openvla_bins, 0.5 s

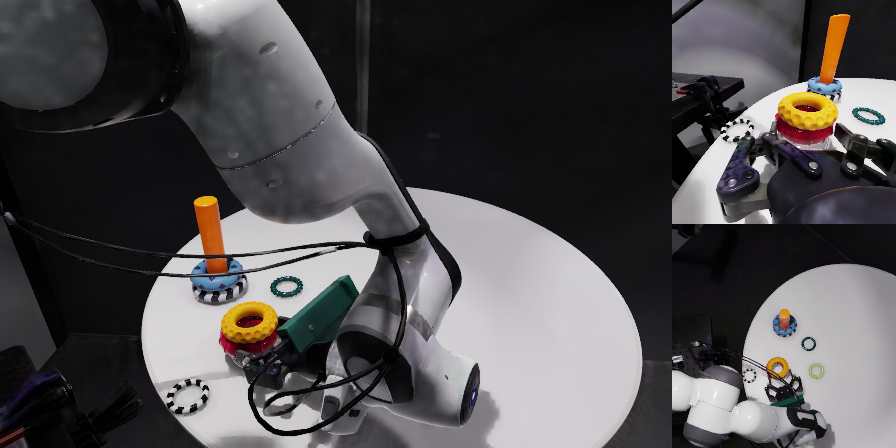R -121 178 708, -79 -3 61, 57 -40 72, 88. Camera 537, -1 -88 -48

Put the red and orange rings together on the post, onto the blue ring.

126 126 128 128 128 129 255
